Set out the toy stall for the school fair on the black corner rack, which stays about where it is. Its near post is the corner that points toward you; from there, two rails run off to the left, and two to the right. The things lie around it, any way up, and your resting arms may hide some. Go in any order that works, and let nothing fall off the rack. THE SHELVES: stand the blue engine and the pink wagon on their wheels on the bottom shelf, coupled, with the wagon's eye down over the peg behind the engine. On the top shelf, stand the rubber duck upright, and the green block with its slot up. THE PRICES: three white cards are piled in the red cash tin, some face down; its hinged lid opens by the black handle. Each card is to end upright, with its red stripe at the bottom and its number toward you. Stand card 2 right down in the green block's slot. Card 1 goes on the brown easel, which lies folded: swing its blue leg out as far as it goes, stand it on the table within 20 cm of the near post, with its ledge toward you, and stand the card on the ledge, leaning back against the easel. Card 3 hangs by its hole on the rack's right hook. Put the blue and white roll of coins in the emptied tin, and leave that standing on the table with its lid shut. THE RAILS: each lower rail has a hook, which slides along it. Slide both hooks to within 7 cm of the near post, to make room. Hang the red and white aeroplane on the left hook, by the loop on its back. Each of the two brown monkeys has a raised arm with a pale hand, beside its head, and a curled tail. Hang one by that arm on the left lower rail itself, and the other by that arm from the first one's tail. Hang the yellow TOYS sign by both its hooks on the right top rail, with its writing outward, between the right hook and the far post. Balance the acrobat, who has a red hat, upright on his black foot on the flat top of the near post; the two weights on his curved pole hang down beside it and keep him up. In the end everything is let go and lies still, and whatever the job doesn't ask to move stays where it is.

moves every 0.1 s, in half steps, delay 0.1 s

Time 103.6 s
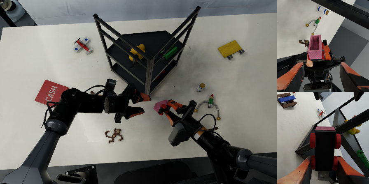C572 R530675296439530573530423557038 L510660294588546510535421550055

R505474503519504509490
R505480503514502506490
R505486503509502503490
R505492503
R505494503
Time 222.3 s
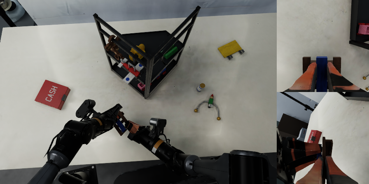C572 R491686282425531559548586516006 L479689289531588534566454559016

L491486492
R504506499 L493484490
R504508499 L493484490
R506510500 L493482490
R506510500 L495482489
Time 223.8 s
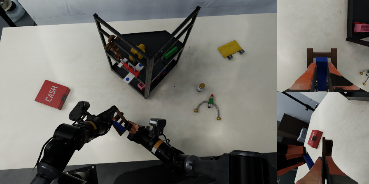C572 R491685282425531559548586516006 L477681285531589535566454559016

L503484482
L503484482
L505484482
L507486481
L506486479
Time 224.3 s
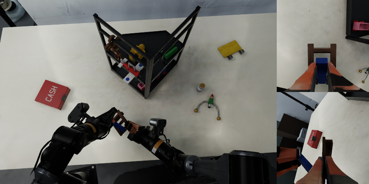C572 R491686282425531559548586516006 L477678282530589535566454560016

L507486481
L506490486
L505494488
L503494491
L503494491
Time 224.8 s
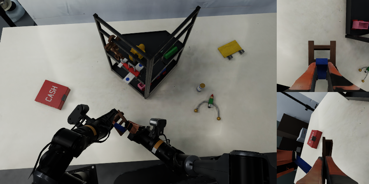C572 R491686282425531559548586516006 L477677281530589535566454560016

L503496491
L503496491
L503496491
L504496493
L505498494
L505498496
L505500496
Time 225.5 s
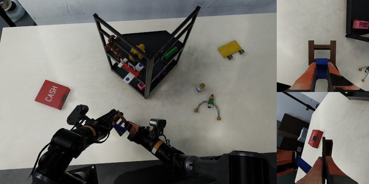C572 R491685281425530559548586516006 L477677281530589535566454560016

L505500496
L505500496499502498519
L505500496499502498519
R499496502 L500502500500500500510
R494482500502500506495 L493508504
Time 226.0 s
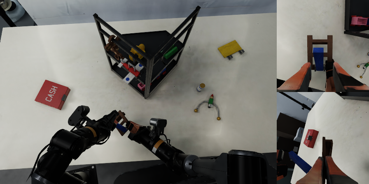C572 R492689282427535559551585514006 L479676280533588534565453560034

R493480498502500508495 L492508507
R493480498502500508495 L493506504
R493482498502500508495 L487488498
R493484498502500506495 L478470490
R495488497 L474450483
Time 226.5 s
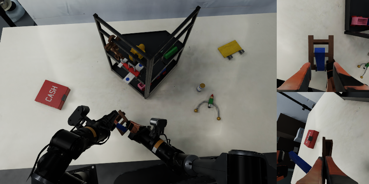C572 R492687282427533559550585515006 L478674279532588534566454559034

R495492497 L472438477
R498494499 L480456483
R498498499 L488478489
L494492495
L498496499
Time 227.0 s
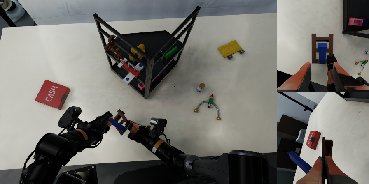C572 R492686282426532560549586515006 L474667277531589534566454559034

L498496499
L498496499
L498496499
hold
hold
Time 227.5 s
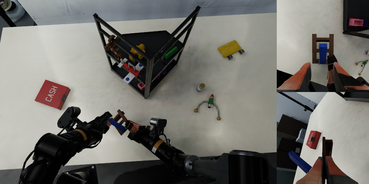C572 R492686282426532560549586515006 L474667277531589534566454559034

hold
hold
R507510504485502498495 L480514518507498504500
R517520507470506497495 L461528537515496508500
R516520506472504496495 L465528536515498508500
R517522507472504496495 L461538539516498510495
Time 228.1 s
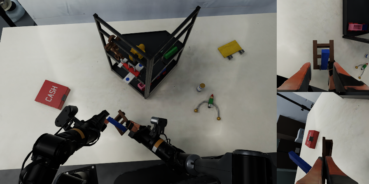C572 R493688283428538558549587504006 L470669280529587539566452558034

R516520506472504496495 L457546544518498511495
R518522505469506495495 L448556551520498513500
R515518502477504494495 L463544536516498510500
R515518502477504494495 L467548535515500508500
R518518503473504493495 L465558538516498510500
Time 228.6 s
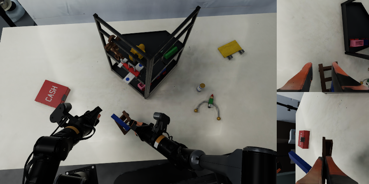C572 R496691283431549553550586488006 L462676287523583550568449552029

R520518504469506495495 L460570541516498512500
R522520504465506494495 L456574542519496513492
R523522501462508493495 L454572543519496515492
R519518501469506493495 L460558535517496514500
R522518498466508491495 L458556534518494518495
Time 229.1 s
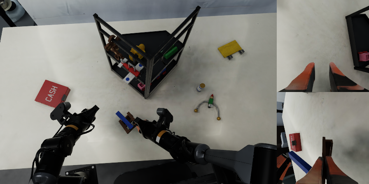C572 R500694284436562545551579465006 L454689295516579560572449548022

R526518496462508491495 L453560533517490522495
R530516495455512488495 L447560533517486530494
R534514494453514489495 L445556531517484535500
R535510492452514487495 L443546525513482542494
R536506489452516487495 L441538518509478545500
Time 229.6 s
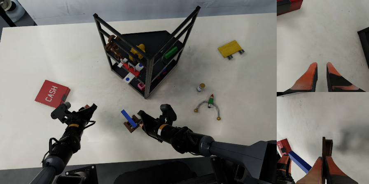C572 R504696284442576531550563440006 L445700302497572569576457548012

R536502487452518485495 L443530511507476546500
R538500487453518483495 L445524506505476544500
R540498488455518482495 L450518500503478545500
R542498485455518482495 L454512499501478546500
R541498484454518480495 L461504501504478547500
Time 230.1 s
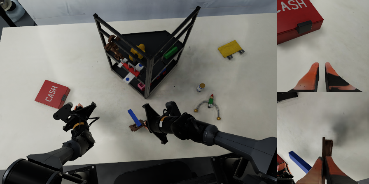C572 R509695283452587513543537418006 L436705304466564569578479559009

R540498482454520478495 L465498502504478547500
R542500481454520478495 L468496499504478547491
R544504479453520476495 L472494496504478547491
R546510478453520475495 L479494494502484533500
R545510476453520475495 L488494493502492520500
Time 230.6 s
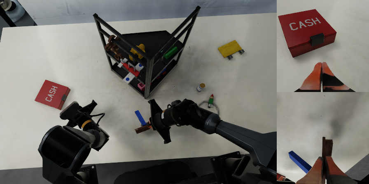C572 R515692281462592494533508406006 L430705305440549563572499570000

R536510481465514479495 L493494496501498510500
R532508480467512481495 L497496497500502506500
R530506481468512483495
R530504481466514483495
R531504478466514483495
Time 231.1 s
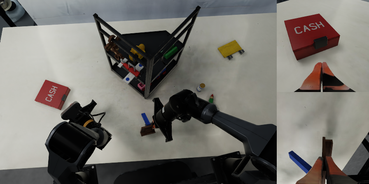C572 R519693280469593480523487404006 L430704305438547562571501570000

R529504479466514483495
R529502479463514482495 L499502496
R523502480471510486495
R520502482480506489495
R514502485488502493495
